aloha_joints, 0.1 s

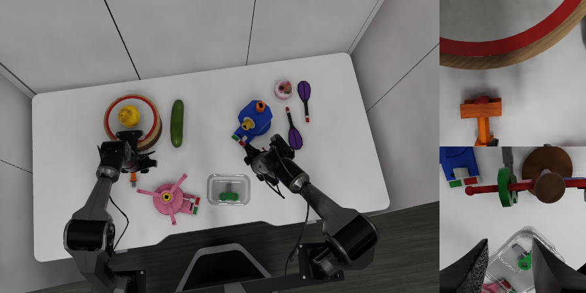R joints 31 95 -65 0 51 88, 300 -139 138, 18 11 -98, -83 -51 -22, 37. L joints -10 109 -74 -7 56 4, 355 223 78, 0 -11 -99, -17 -98 11, 37. Camera 65 2 1257, 27 -3 -96, -13 -99 0
[-0.181, 1.895, -1.288, -0.131, 0.976, 0.071, 0.37, 0.545, 1.663, -1.126, -0.007, 0.898, 1.532, 0.37]

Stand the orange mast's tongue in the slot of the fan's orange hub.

[-0.146, 1.878, -1.234, -0.020, 0.960, -0.074, 0.36, 0.545, 1.663, -1.126, -0.007, 0.898, 1.532, 0.37]
